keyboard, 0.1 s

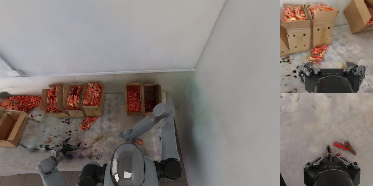R -100 1432 367, -10 99 4, 38 0 93, 8. L -526 1254 357, 27 57 78, 95 0 -33, 102. Camera 1446, 0 83 55, 100 -1 0

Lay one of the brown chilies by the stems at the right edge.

R> d1 r8 s1 x3
